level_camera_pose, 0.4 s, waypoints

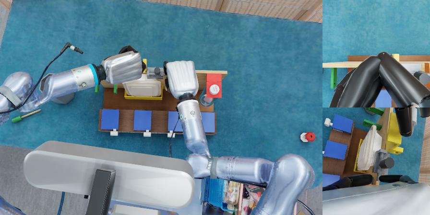R 16 820 242, -55 81 22, -12 -34 93, 11, tips -13 96 108, -32 104 138, -35 76 91, -47 74 74, -60 69 60. L -93 783 280, 1 90 44, 100 0 -3, 26, tips 8 95 117, 30 114 145, 31 83 91, 43 85 73, 56 79 58. Camera 1107, 0 98 17, 100 0 0
R504705310445581522488466593011t500500500i500500500m500500500r500500500l500500500 L477696320501590544600500497026t500500500i500500500m500500500r500500500l500500500

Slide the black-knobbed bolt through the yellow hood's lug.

R502705314448586502484488598000t502501495i501494496 L476701307502591542600500497016t500500499i500501500
